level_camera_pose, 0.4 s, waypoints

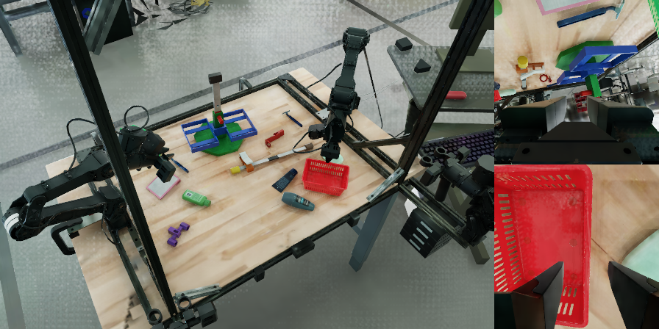R 285 954 899, -6 98 -18, 26 19 95, 34. L -258 883 851, 55 49 68, -68 -22 70, 23. Camera 1036, 0 74 67, 100 0 0
R571738475494598482526519595034 L435721463555549568432478570023

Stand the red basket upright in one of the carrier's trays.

R572739476495598483526518595033
